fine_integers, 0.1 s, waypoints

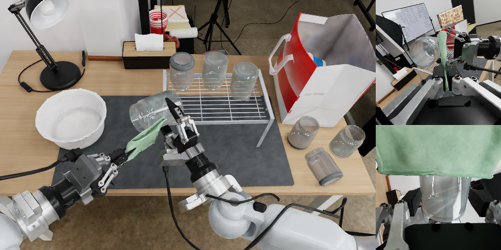R 586 31 322, 81 50 29, -13 -33 94, 75. L 472 99 322, 69 -71 -16, -72 -63 -28, 6. Camera 153 14 857, 58 -6 -81, -5 -100 4
58612,3140,32172,9070,12844,19476,7513,47204,9859,32184,18614,-11293,17845,622

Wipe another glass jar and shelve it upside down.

58595,3201,29901,7417,11190,19859,3465,47524,10161,32626,19230,-5831,15130,0
